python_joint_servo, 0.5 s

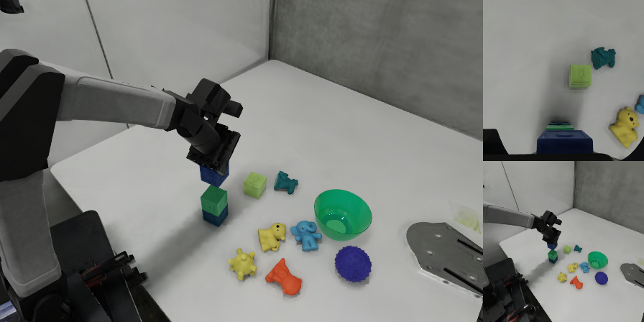R joints 4 107 73 -23 -6 -8, 426 42 199, 53 14 -84, 25 -97 -1, 47. Camera 93 -361 718, 53 50 -69, 68 -73 0
arm.servo_j([0.074, 1.862, 1.269, -0.403, -0.100, -0.142])
arm.gripper.move(0.047)

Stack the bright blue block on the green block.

arm.servo_j([0.080, 1.884, 1.178, -0.288, -0.099, -0.136])
arm.gripper.move(0.002)
